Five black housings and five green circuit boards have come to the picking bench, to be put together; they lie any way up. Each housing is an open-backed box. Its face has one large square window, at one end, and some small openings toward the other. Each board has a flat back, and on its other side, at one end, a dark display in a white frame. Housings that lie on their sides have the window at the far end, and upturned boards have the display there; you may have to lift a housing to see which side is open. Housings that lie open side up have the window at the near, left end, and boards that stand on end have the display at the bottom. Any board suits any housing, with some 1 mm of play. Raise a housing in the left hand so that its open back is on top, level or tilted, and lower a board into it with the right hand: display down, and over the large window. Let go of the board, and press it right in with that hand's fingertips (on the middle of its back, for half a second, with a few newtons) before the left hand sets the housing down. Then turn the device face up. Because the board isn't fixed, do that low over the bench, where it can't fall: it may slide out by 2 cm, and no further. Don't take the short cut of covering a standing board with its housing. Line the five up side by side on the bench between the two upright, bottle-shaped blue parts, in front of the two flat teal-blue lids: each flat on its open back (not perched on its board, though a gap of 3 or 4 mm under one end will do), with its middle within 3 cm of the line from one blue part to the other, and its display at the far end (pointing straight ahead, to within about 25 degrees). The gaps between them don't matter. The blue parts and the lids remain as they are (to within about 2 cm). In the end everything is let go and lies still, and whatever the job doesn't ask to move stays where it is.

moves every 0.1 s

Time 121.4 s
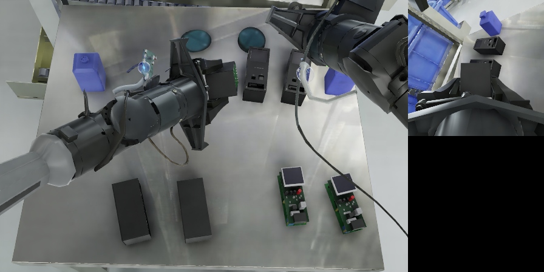C565 R540625350491571570408467520056 L510649345559555560515566426040

R517484502504502496500 L507510535504523508490
R515485500503502498500 L504509531507522508490
R514485500503502498500 L502507523508518507490
R514485500503502498500 L502505517507515505490
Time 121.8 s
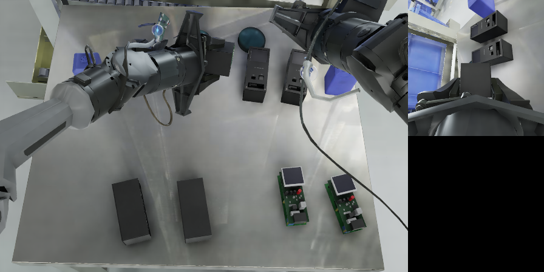C565 R541624350492570571407469520056 L509657360559559555486574435040

R511487500503502499500 L504498504502510500490
R507491500 L506491494498506495490
R504496500 L507485488495503491490
L506483486495502490490
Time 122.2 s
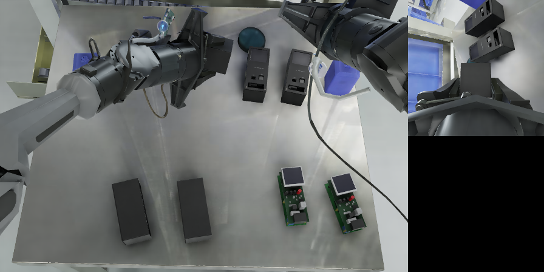C565 R543622350493569572407469521056 L509660363558561554478576439040

L506483486495502490490
L506484486494502490490
L506485487494501490490
L505488490495501492490
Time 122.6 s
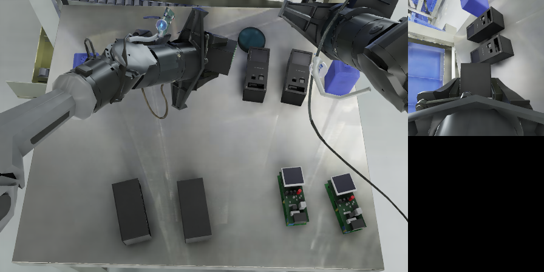C565 R543622350493569572407469521056 L510657361562559552479576438040

L503492493496500494490
L502497496497500496490
L501499498
hold
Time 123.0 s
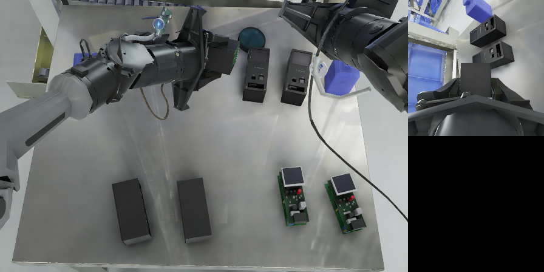C565 R543622350493569572407469521056 L510655360564558550483575436040

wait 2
L500506501500500502490
L499511503500501503490
L497516506502501506490
L496520509504503509490
L496522513508505512490
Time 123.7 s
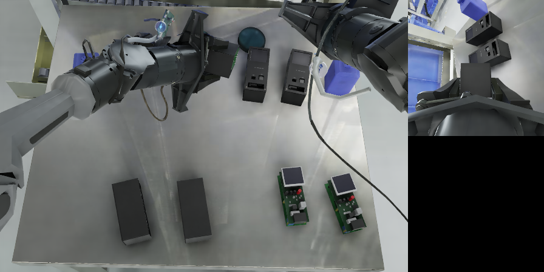C565 R543622350493569572407469521056 L510658360563559550480575437040

L495520517512505515490
L494518520516505518490
L493517521518504520490
L492519517518504522490
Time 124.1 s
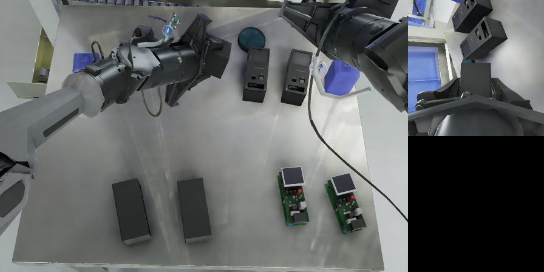C565 R543622350493569572407469521056 L508665366555562555463578450040

L493520513518503523490
L495517509518502523490
L495514507518501523490
L497511504519501523490
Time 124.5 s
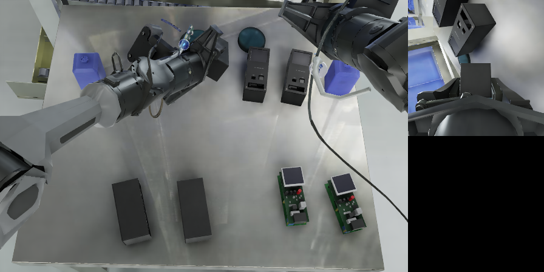C565 R543622350493569572407469521056 L507668367545562565446576465040

L498511503519501524490
L499510502518500525490
L499510500518501525490
L498509499517502527490
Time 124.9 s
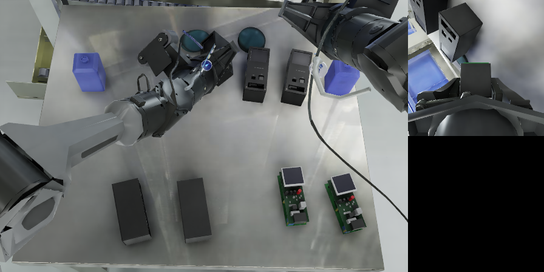C565 R543622350493569572407469521056 L509670366534558574430568479040

L497509498516503527490
L496508498516504529490
L495508498515505529490
L495508498515506530490
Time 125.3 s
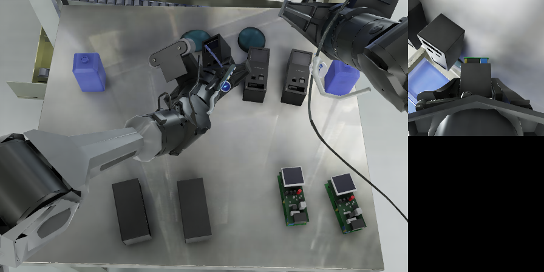C565 R543622350493569572407469521056 L510671365525555580415551491040

L494508497514506530490
L494508497513506530490
L494507497513507530490
L497508496511507529490
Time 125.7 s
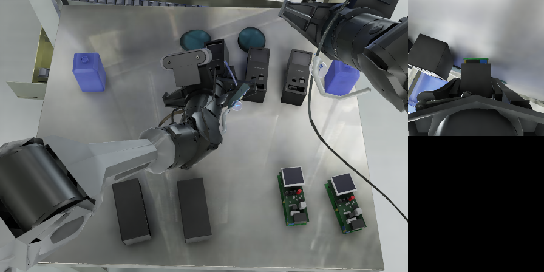C565 R543622350493569572407469521056 L509673363517552584404528502040

L498507496509507527490
L499504498508505522490
L500504499506504517490
L502505498504504515490
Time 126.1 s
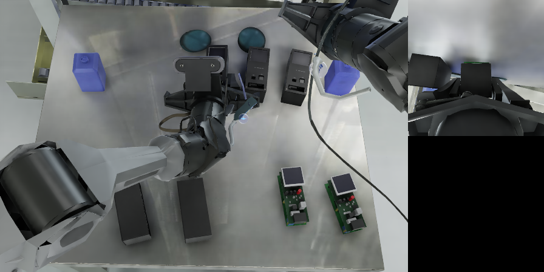C565 R543622350493569572407469521056 L509674361512552585401511508040

L502506498503504514490
L503507498501504511490
L504507499499504508490
L503507499500503507490
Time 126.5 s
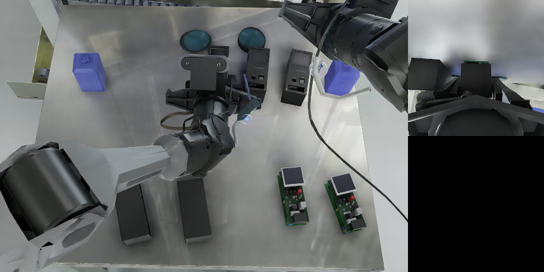C565 R543622350493569572407469521056 L510674361510554584401505509040

L503508499501503506490
L503508499501503505490
L503508499502503505490
L503508499502504505490
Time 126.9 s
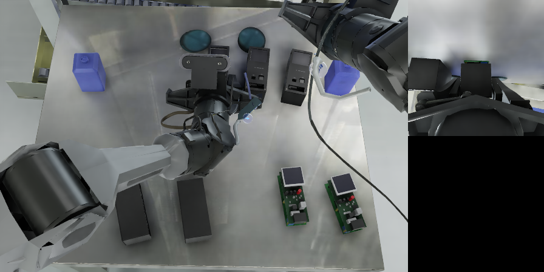C565 R543622350493569572407469521056 L510674361510554584400505509040

L503508499502503505490
L502507498501503504490
L502506498500502503490
L502506498500502503490
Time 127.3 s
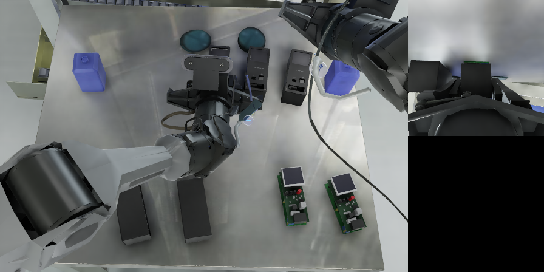C565 R543622350493569572407469521056 L510675361510553584401503510040

L502506498500502502490
L501506499
L501506499
L501505498
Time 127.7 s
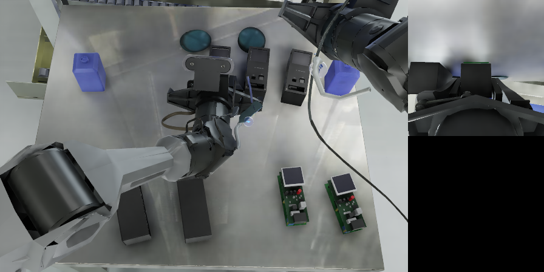C565 R543622350493569572407469521056 L510675361510553584401501511040

L501505498
L499501500500500500490
L497497501500498499490
L497498501500498499514
L497498501500498500514
L497498501500498500513
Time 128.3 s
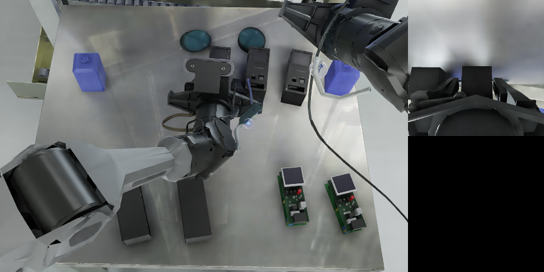C565 R543622350493569572407469521056 L510677360510555583401501511052

L496492502
L496488504503498499500
L496487504503498499500
L496488504503498500500
L495486501503498500500
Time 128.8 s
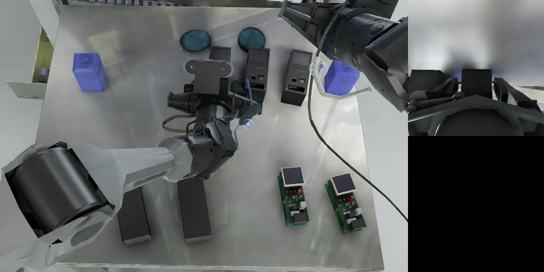C565 R543622350493569572407469521056 L510677360509555583401501510053

L495485497
L496480490
L498476483500499500500
R497507495498498499500 L501466480500501499500
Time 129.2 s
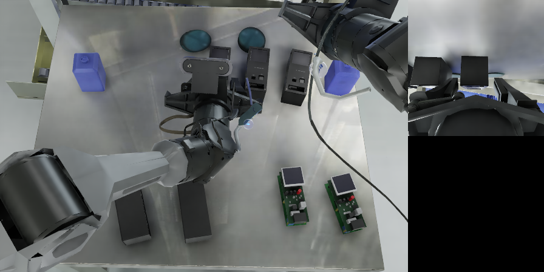C565 R543622350493569572407469521056 L509670357508554584400502509053

R494514490497497498500 L503459479501503497500
R489530476493493495500 L506458485500504487500
R484542465489490493500 L510460491499504478500
R485551455487488491500 L511467499492502464500
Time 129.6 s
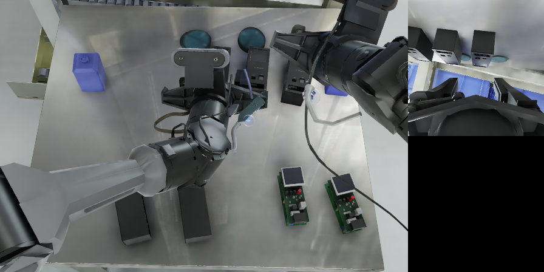C565 R542629344493573568405474518056 L510658353516551584401512511053

R487556449486488490500 L511472504487501453500
R492557445485487489500 L506474504481500448500
R496557444486487488500 L503475500477500446500
R502555444487487488500 L500474491472500447500
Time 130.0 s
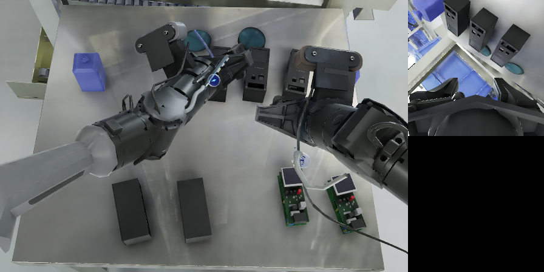C565 R539648325492584554401487506056 L510647355543549576426567498053

R505554443487487488500 L497474484467500448500
R508546450489489489500 L494476477464500452500
R507530468492493492500 L498484478471502466500
R508526473493494492500 L495486473468502467500
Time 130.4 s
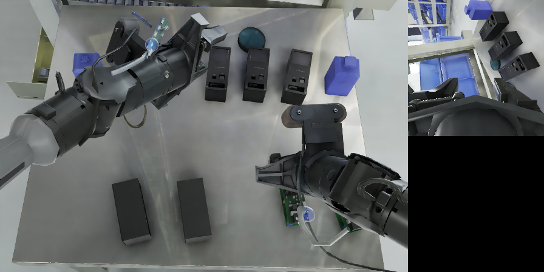C565 R540659312493589546400495494056 L506639350562546563464588471053

R507518482495496494500 L488487464462501468500
R506515486495498494500 L479484457454499465500
R505510492496499495500 L474487449449497468500
R505509494496500495500 L472491444447496472500
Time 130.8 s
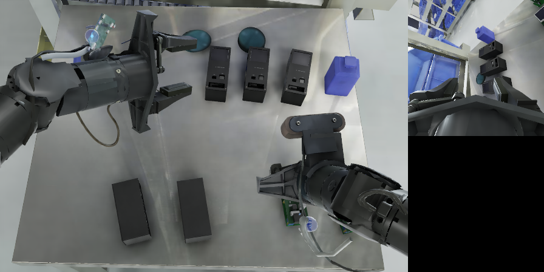C565 R540661309493589545400496492056 L496633339574549547493575434053

R505509494496500495500 L473496450452494479500
R505509494496500495500 L475498458459492484500
R505508495497500496500 L488500474472495488500
R505507496497500496500 L499500486482497490500
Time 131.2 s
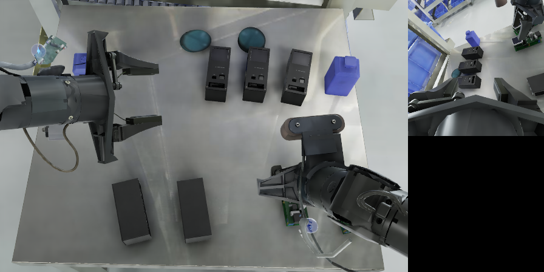C565 R541662308494590544400498491056 L486632327575555537506550414053

R504506497498501497500 L507501493488500491500
R502504498 L509501496490501492500
R501502499 L509501497491501492500
L509500498491501492500
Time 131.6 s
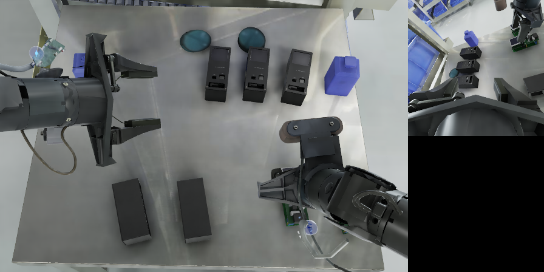C565 R541663308496591542400500491056 L486632326576555535506548412053

L509500499492500492500
L507499500494500494500
L505498501496499496500
L503499500498500497500
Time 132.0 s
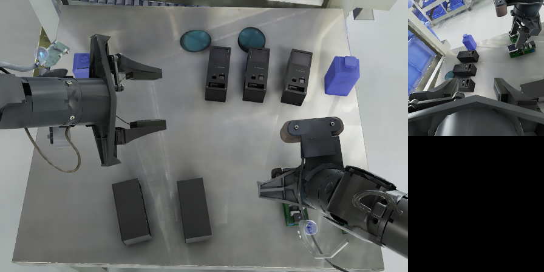C565 R541663308496591542400499492056 L488632326578553532509542410053

L501498500
hold
hold
hold
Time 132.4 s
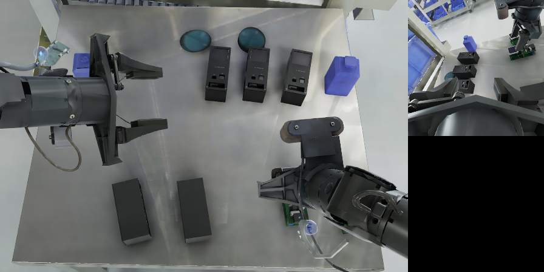C565 R541663308496591542400499492056 L488632326579552532510541409053

hold
R498503502501499501500
R496506505503498502500
R495513507504497504506
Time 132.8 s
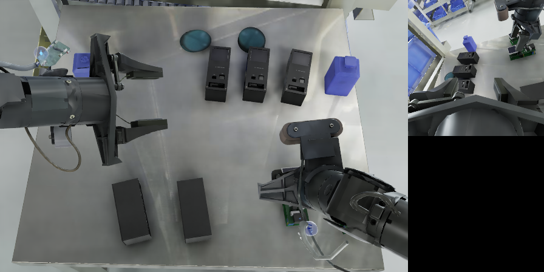C565 R542664308496590542400500491056 L488632326579552532509541409053

R493518509505497506506
R495521509503498505500
R497522509502500504500
R498520508500501502500
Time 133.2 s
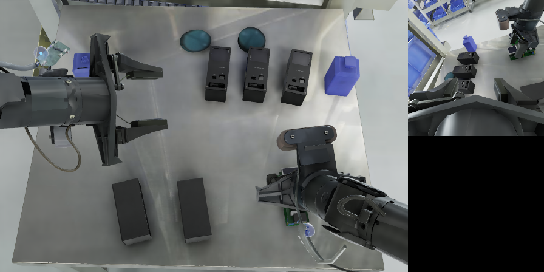C565 R541672310493589545401498489061 L488632326579552532509541409053

R499518508498502500500
R499514508497502499500
R499512507497502498500
R497505506
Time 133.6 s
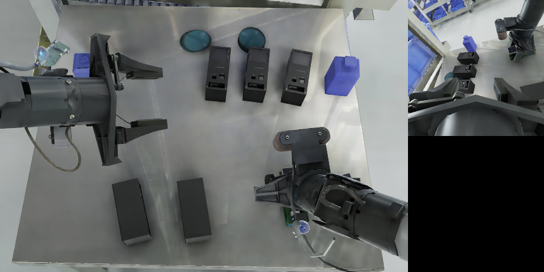C565 R542679311497591541400501491061 L488632326579552532509541409053

R496499505
R496496505501501502460
R496496504501501502460
R496496504501501502460
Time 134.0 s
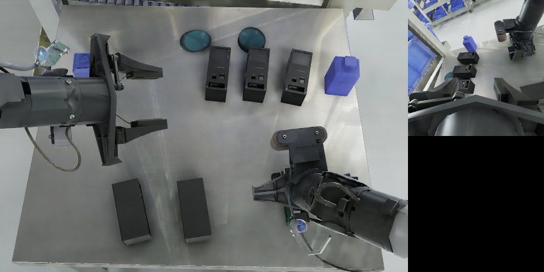C565 R542679311498591541400502491034 L488632326579552532509541409053

R497496504501501502466
R497496503501500502466
R498497502501500502466
R498498501
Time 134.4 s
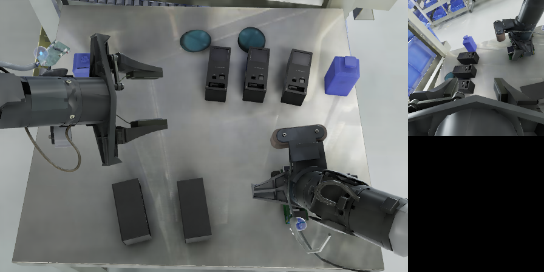C565 R541678312497591541400501491034 L488632326579552532509541409053

R499498501
R501492499499501500490
R503485496499502499490
R500471491497503502490
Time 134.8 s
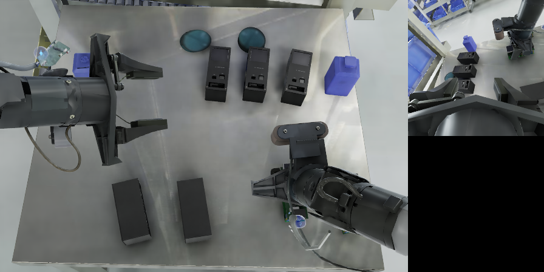C565 R541676312497591541400500493034 L488632326579552532509541409053

R497460487495504506490
R484458480489508517490
R474461475485512526490
R462464475479517534490
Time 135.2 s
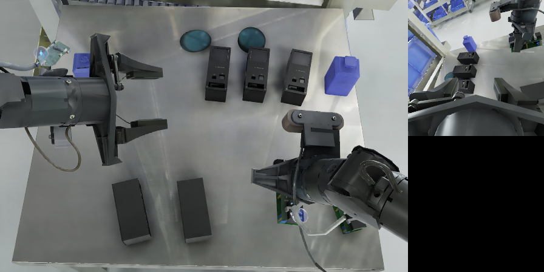C565 R536663307483593532402481506034 L488632326579552532509541409053

R454465477476519539490
R447463484474519542490
R443460490473519543490
R441457502472519543490
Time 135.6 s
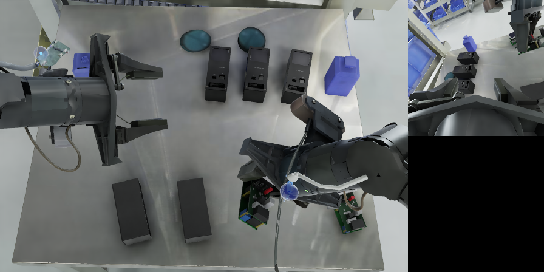C565 R521652303450585516423448537034 L488632326579552532509541409053

R441458512470518542490
R446464527469519540490
R450469538469519539490
R459482552470520536490
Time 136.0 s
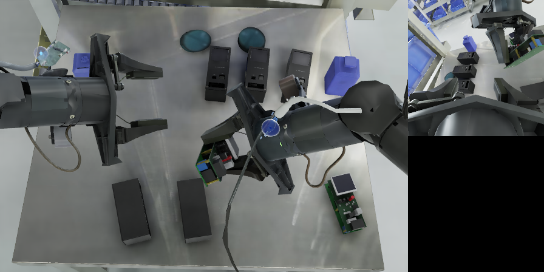C565 R506645314424565508458442570034 L488632326579552532509541409053

R467491561471521533490
R479503559476519526490
R487511551481516520490
R491501529489509514490
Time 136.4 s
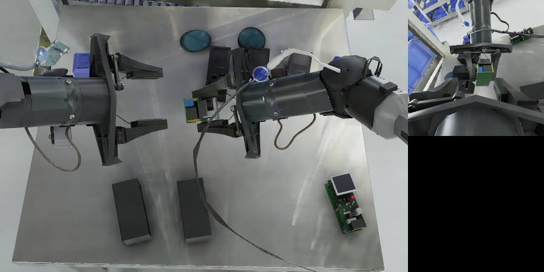C565 R501654333416553513486457589034 L488632326579552532509541409053

R492489512495504511490
R491478500499500510490
R491475496500499510490
R491475495499499510490
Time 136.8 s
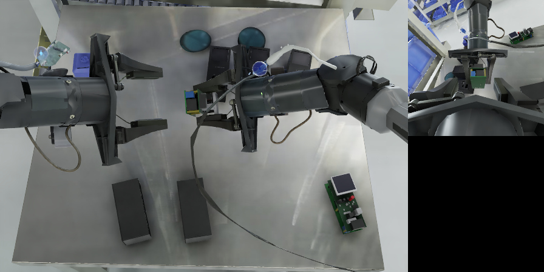C565 R501656336415551514490458590034 L488632326579552532509541409053

R492478495499499509490
R494482495500499507490
R497487497501499505490
R498492498
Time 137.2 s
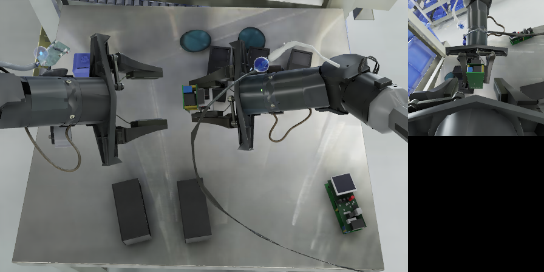C565 R499651335412545514492458590034 L488632326579552532509541409053

R499497498
hold
hold
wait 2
L502501503499502500500
